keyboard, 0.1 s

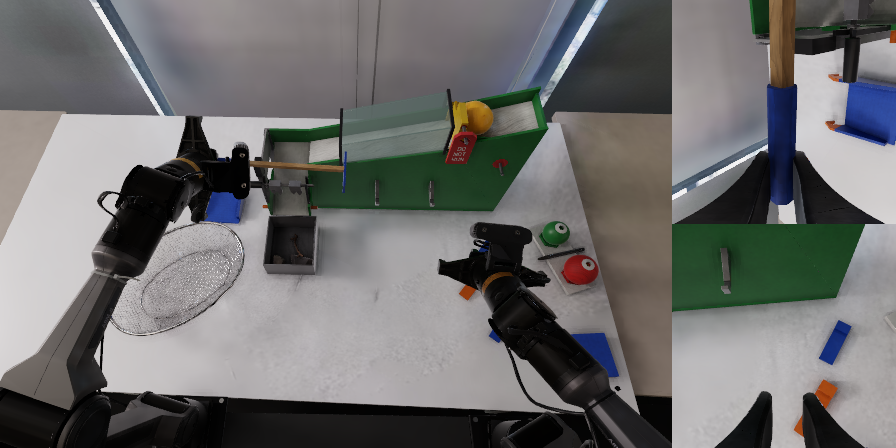R 241 661 272, 11 72 68, 99 -1 -14, 18. L -231 563 414, -1 69 73, -8 72 -69, 14. Camera 875, -2 89 46, 100 2 0

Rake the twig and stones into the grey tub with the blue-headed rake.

L> d6 s6 x14
